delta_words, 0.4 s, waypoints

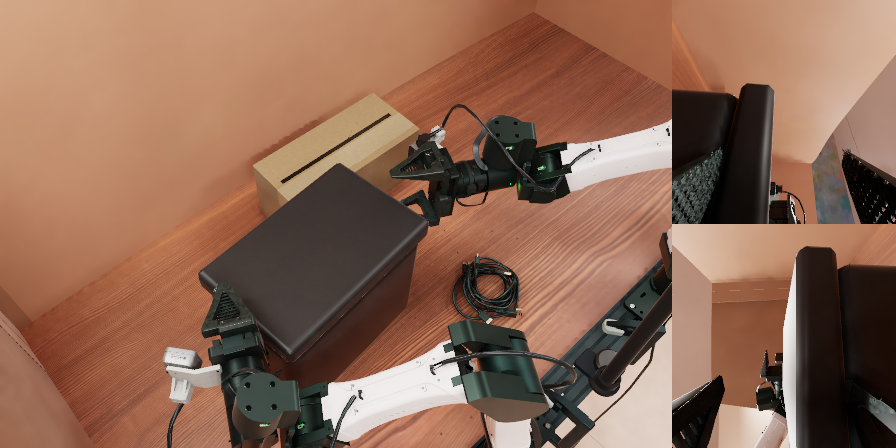R 98 761 609, -97 3 -23, 3 100 -2, 91. L -142 754 400, -25 -2 97, -6 -100 -4, 91. Camera 1090, 0 81 58, 100 0 0

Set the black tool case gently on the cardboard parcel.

R right 3 up 98 away 5 ccw 4 tipleft 3 L right 21 up 86 away 34 tipnear 1 cw 5 tipleft 1
